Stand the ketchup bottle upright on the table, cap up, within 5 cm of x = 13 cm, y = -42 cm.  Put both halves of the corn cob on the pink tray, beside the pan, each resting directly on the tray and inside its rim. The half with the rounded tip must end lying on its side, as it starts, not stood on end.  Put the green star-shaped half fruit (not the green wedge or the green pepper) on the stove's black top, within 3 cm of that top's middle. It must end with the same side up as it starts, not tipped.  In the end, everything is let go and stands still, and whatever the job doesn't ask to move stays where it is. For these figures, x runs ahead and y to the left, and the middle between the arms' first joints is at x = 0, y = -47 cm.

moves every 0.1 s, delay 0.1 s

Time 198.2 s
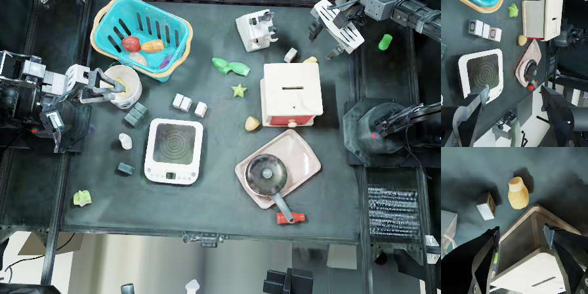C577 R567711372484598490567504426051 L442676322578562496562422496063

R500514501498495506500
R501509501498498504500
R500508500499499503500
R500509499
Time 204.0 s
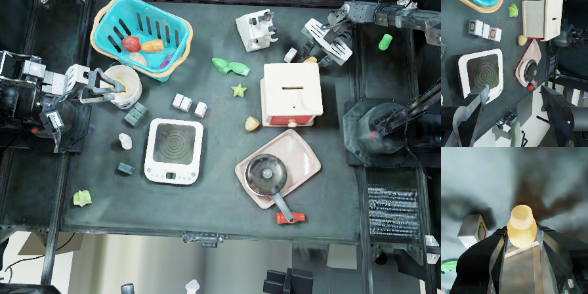C577 R566731372477596485577508436030 L442676322578562496562422496063

R500500500500500500492
R500500500500500500495
R500500500500500500506
R501489500
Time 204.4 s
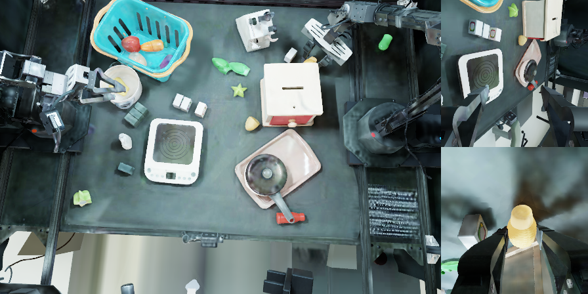C577 R566731372477596485577508436029 L442676322578562496562422496063

R502479499
R513470494502493500500
R522466490504487500500
R529471486505484499500
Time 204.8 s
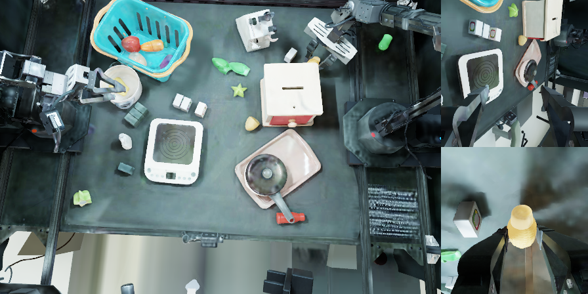C577 R568725369479596483581508441029 L442676322578562496562422496063

R533479481504483498500
R527486483503487498500
R526487481503486499500
R527487477503483499500
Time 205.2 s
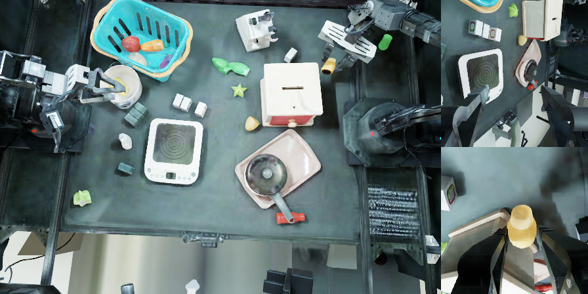C577 R578717363483597484591509459029 L442676322578562496562422496063

R521491482502488498500
R516493478502487498500
R514492471502483498500
R510494477501487499500
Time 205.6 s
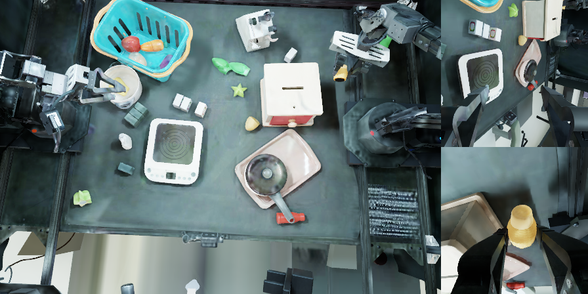C577 R585714355487598484597509477029 L442676322578562496562422496063

R506496474501485498500
R505496469501482498500
R501496462501478498500
R500497460501477498500
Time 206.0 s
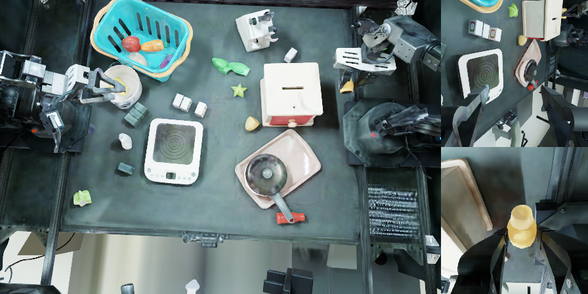C577 R587712344492598484600508498029 L442676322578562496562422496063

R497498460500477498500
R495499461500477497500
R493500462500478497500
R492500462500477497500
